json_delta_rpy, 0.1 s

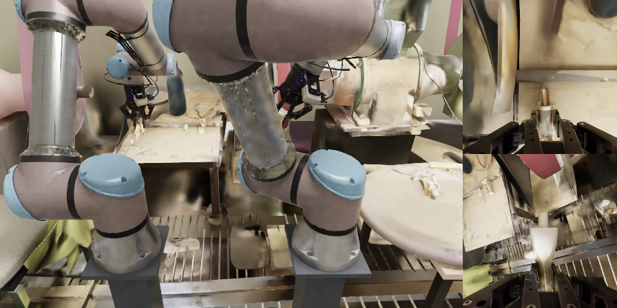R 318 -152 193, 10 38 -92, -25 -89 -39, 23. L 654 356 38, 0 0 -100, -1 -100 0, 28. Camera -564 -15 565, 88 0 -48, 0 -100 -1

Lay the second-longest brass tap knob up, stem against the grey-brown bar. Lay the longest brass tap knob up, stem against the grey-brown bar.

{"right": {"position": {"x": 8.4, "y": 21.6, "z": -3.5}, "rotation": {"roll": 2.0, "pitch": -0.5, "yaw": 0.6}, "grip": 0.00}, "left": {"position": {"x": 1.3, "y": 0.1, "z": -0.8}, "rotation": {"roll": 0.0, "pitch": 0.1, "yaw": -0.1}, "grip": 0.00}}
